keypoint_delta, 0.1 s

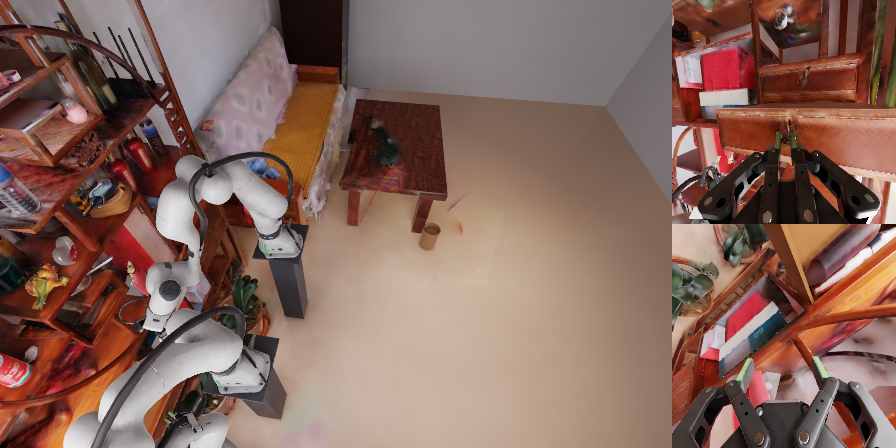R -747 1278 518, -54 84 0, -59 -38 -71, 91. L -644 1450 210, -87 24 43, -44 -1 -90, 17. Camera 1499, 0 78 63, 100 0 0

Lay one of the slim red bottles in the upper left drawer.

R515484559445460543485482498 L521500498508500517493500485
